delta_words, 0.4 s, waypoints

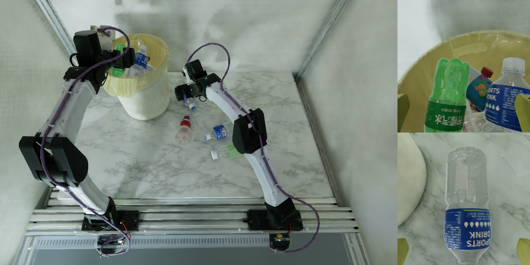R -37 751 660, -31 79 53, 91 9 41, 93. L -297 512 646, 6 37 93, 100 2 -8, 91. Camera 851, 1 86 51, 100 -1 0

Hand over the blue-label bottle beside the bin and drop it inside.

R left 6 down 81 away 9 tipnear 2 ccw 1 tipright 1 open 1 L right 1 up 26 near 43 tipnear 1 cw 4 tipright 11 open 2
